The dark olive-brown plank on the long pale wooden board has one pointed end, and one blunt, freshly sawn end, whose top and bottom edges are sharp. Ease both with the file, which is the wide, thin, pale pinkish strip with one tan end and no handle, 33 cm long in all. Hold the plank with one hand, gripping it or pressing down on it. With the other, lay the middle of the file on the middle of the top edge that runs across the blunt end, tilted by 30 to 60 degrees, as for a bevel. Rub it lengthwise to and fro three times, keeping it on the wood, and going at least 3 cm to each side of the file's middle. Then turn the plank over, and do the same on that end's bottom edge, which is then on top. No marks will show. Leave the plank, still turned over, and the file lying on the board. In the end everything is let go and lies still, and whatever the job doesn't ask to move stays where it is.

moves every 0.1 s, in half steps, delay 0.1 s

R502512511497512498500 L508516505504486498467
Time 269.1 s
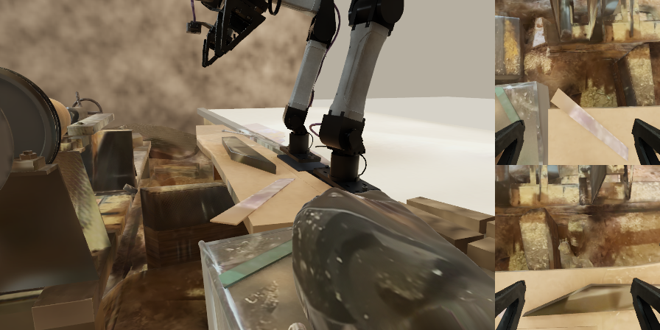C515 R475487492448585493486499599090 L489489396453588494485499599090

R507524523493524493500 L519534512506472494467
R511540535490536489500 L527552524508464491482
R512544544488544490500 L533554530510458492500
R514546545488546490500 L534552532509456494500
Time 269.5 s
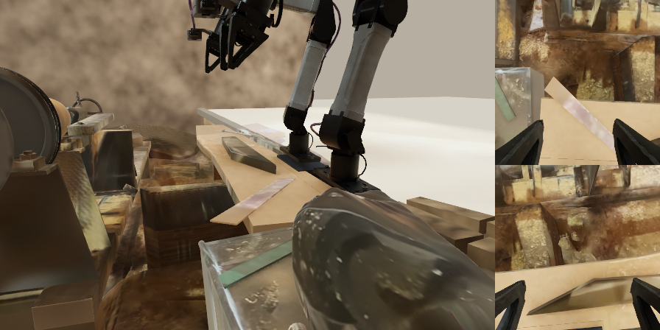C515 R477491494453588495496503600090 L493496400460591494476496597057

R513544546488546492500 L534554532509454494500
R509526534492536497500 L523536520506464499500
R509528534493536496500 L521538518507464497500
R510530537493538496500 L524544522507462497500
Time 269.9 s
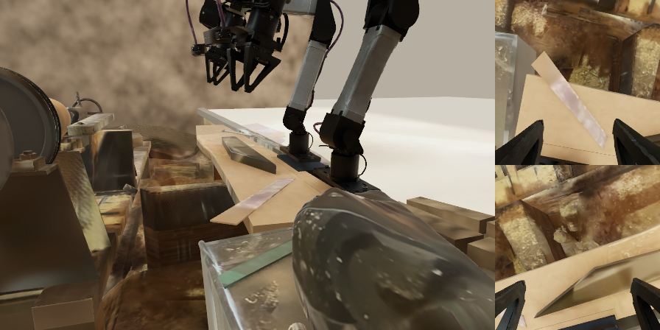C515 R479499499460591500517508598090 L499506407467594493460493591057

R509526534493532496500 L520538520505468496500
R510532537494534494500 L523542527508468495500
R509536539493536493500 L525544528508464495500
R508534531494530494500 L524540522505470496500
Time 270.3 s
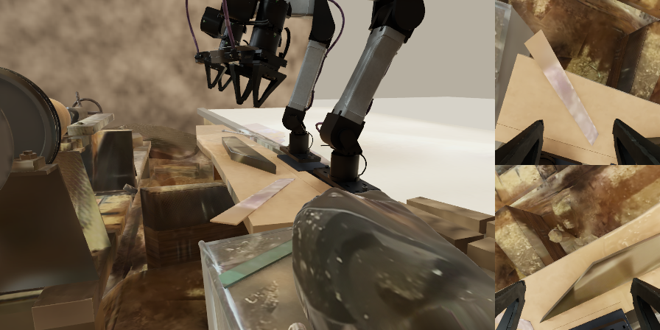C515 R480503503464593503534510594090 L503514412473596493448492585057

R511538535494534491500 L526544526506468494500
R509542539492536490500 L526548526508466495500
R508538536494532491500 L522540521505470496500
R510544537493534488500 L525544528508470495500
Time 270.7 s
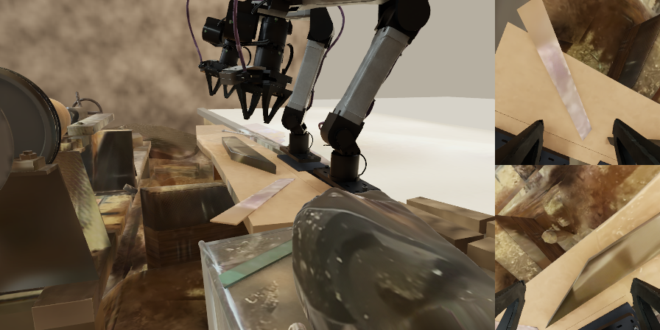C515 R481509508470595505550511586090 L509522418480598494437492577057

R511546538492536490500 L523546531509466494500
R509538534494532491500 L522542526508470495500
R512544536493534488500 L525546528509468494500
R511546538491536487500 L525552535512466493500
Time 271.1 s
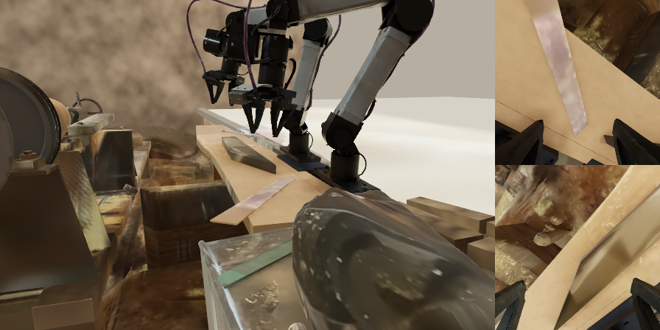C515 R482515513476597506564511576090 L513530423485599495428492569057

R512540534493530488500 L523544531510472492500
R512546536491534487500 L525548535511472490500
R514548537491538487500 L524552537513468491500
R513540532495532490500 L523546531510476492500
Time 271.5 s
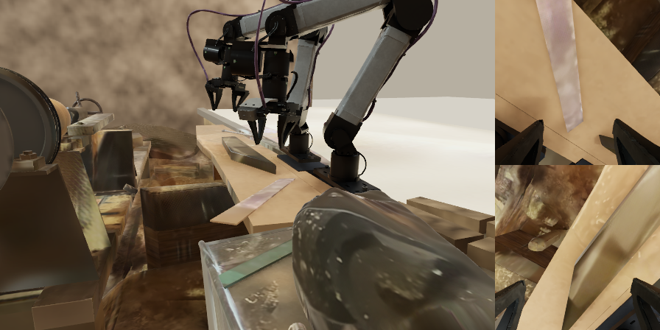C515 R483521518483598505576510564090 L516538429489599498419492559057

R518548535493534486500 L521548527508478491500
R520552539491538485500 L516550527507482493500
R527564551489548481500 L518564521505488492500
R529572552487550480500 L520570513503494492500
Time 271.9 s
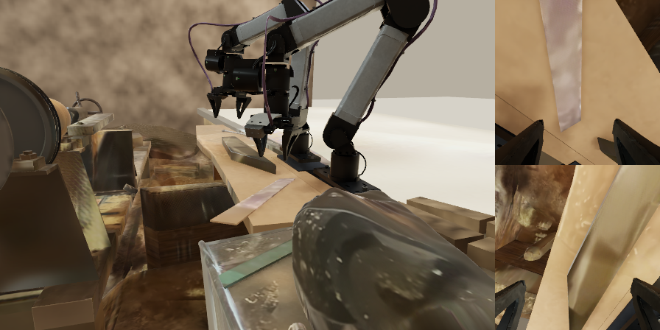C515 R484529525491600502589507546090 L520548434494600501414494551057

R528570546487548480500 L517550504500496493500
R524564541490542482500 L513530501
R522554533491536485500 L509514501500498496500
R519546519496526488500 L510508499
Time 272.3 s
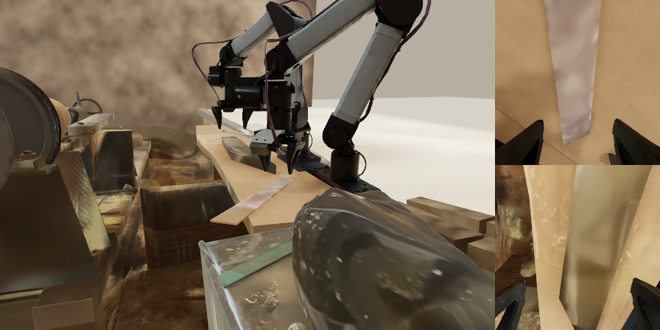C515 R485538532499600497596502527090 L522554434496600502413496550057

R515542510496516491500 L511504498
R513538501497510493500 L514504497497500493500
R513534501497508493500 L514502497497500493500
R513530501497506493500 L514502497497500493500
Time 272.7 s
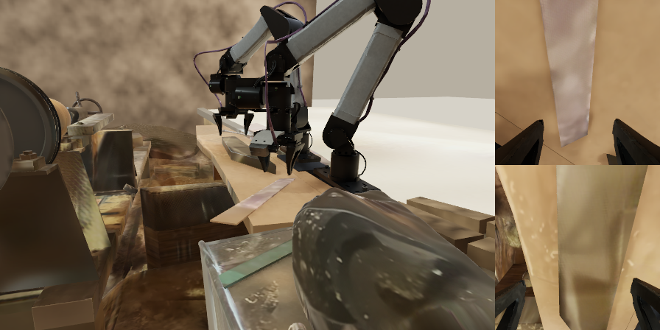C515 R485543534501600496598500519090 L522554435496600502413495550057

R512526500497506493500 L514502497497498493500
R513526499497506493500 L512502496497500493500
R515528498497506493500 L512502496
R515524498497504493500 L510500495
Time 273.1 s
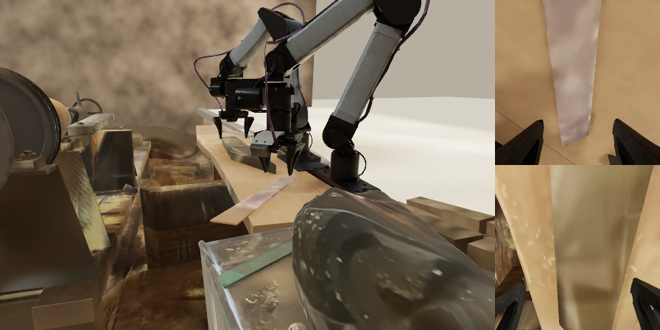C515 R485546535501600496598500518090 L522555435497600502413497550057

R514518500497504493500 L507500497
R513512499497502493500 L504500498
R514510497497502493500
R514510497497502493500
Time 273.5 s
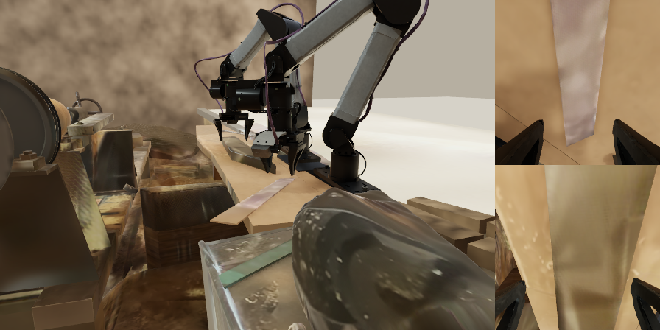C515 R485548535501600496599500517090 L523555434499600501413499550057

R514510497497502493500
R514508497497502493500
R511506498499502494500
R507502497
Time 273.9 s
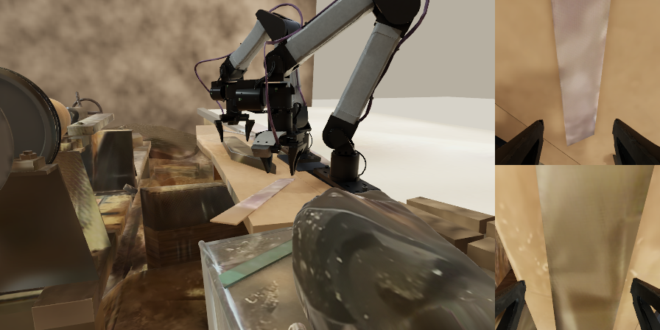C515 R486549535503600495599498516090 L524555434499600501413499550057

R505500496
R505500496
R502500497
hold
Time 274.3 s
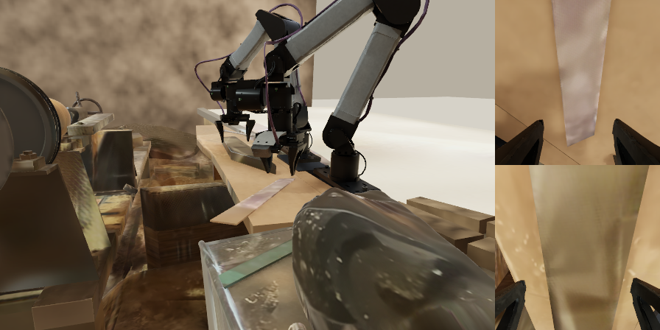C515 R487549535504600495599497516090 L524555434499600501413499550057

hold
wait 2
L496504502501500503500
L493510503
L491510504
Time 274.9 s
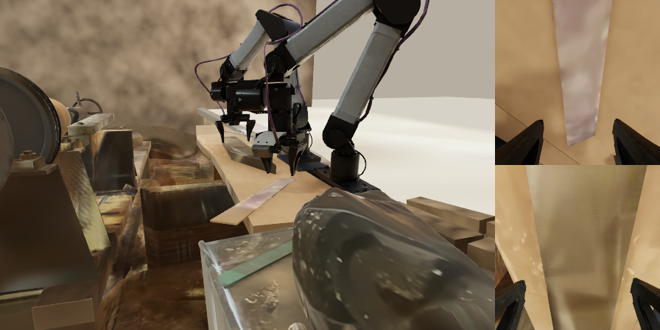C515 R487549535504600495599496516090 L524555434500600501413499550057

L488512504501500506500
L487514506
L490514505
L490514505
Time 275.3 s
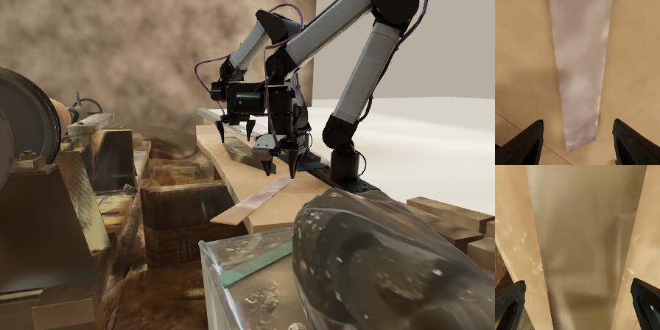C515 R487549535504600495599496516090 L524557434499600501414499550057

L490516505
L491514504
L491514504
L489516502
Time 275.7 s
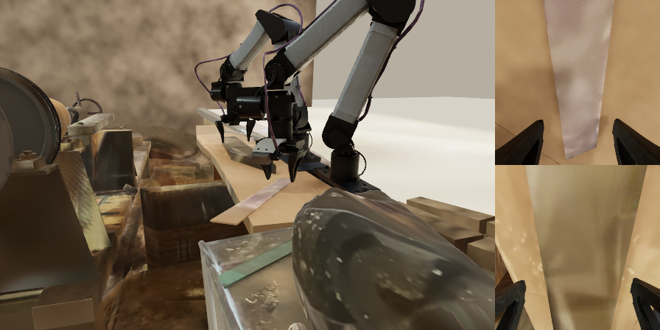C515 R487549535504600495599496516090 L524559435499600501414499551057

L491512504
L492514502
L491514504
L492518502
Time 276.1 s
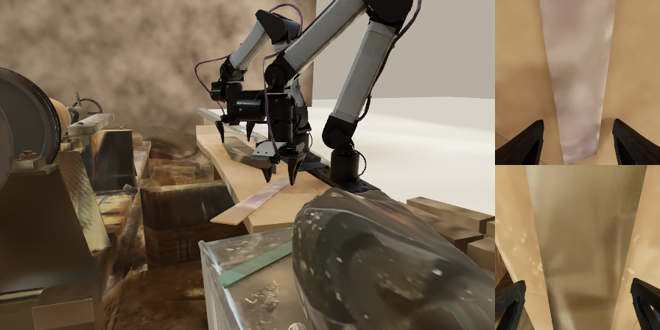C515 R487549535504600495599496516090 L523561435498600501414498551057

L492518502
L489520502
L500500500500500500500
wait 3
L497500501500500500460
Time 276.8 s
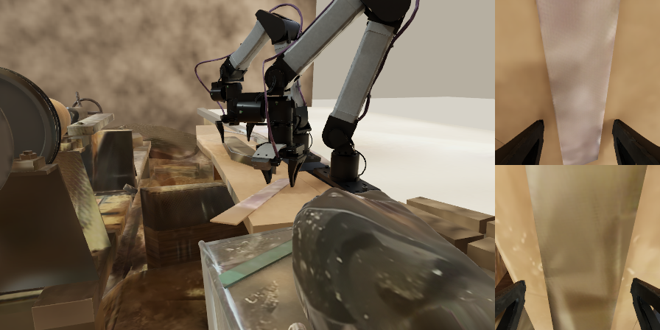C515 R487549535504600495599496516090 L524562435499600501414498551057

L497500501500500500460
L497500501500500500462
L499500502500500500464
L499500502500500500464
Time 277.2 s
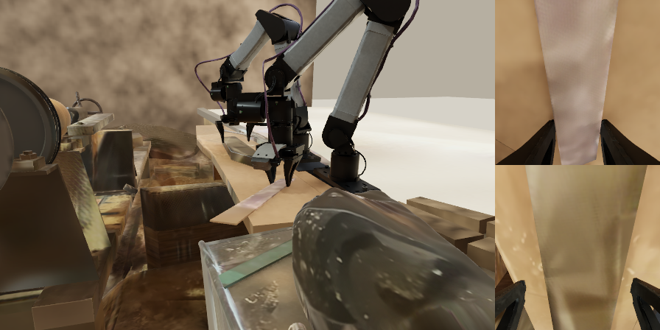C515 R487549535504600495599496516090 L524562435498600501414498551037

L499500502500500500464
L499500502
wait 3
R503502499
R505504496
R505510496
R508516495501500503500
R508516495
R509520494
R505518496
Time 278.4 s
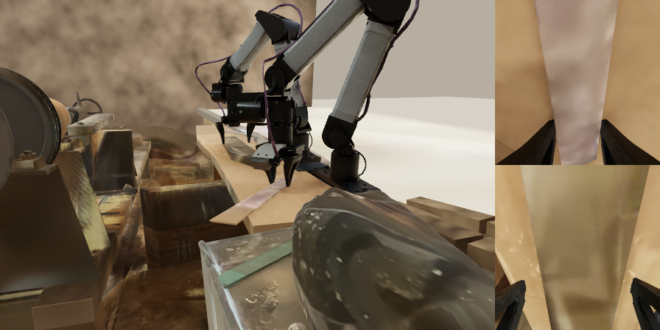C515 R488550534504600495599497516090 L524562435498600500414498551037

R505518496
R506520494
R506524494
R507526493
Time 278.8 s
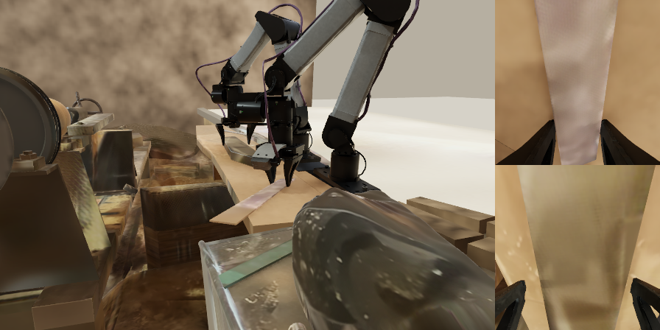C515 R488552534503600496599497516090 L524562435498600500414498551037

R508528491
R508526491
R507526493498500499500
R505526492
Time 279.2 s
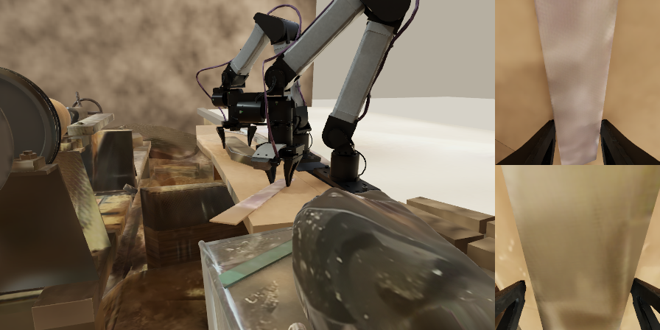C515 R488555534504600496599497516090 L524562435498600500414498551037

R505528492
R508528491
R508522491
R507514493
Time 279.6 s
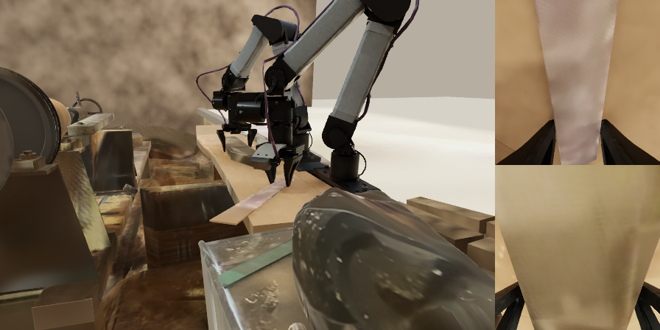C515 R488558534504600495599497516090 L524562435498600500414498551037

R504510493
R506508494
R507508493
R507508493
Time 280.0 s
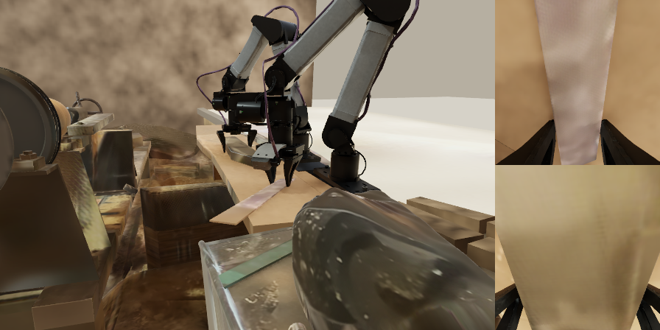C515 R488558534504600496599497515090 L524562435498600500414498551037

R504506493
R502504497
hold
hold
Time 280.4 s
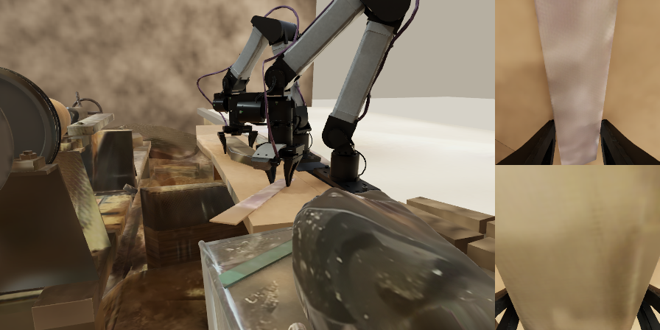C515 R489559533504600495599497515090 L524562435498600500414498551037

hold
hold
R501500498498500499460
R501500498498500499460
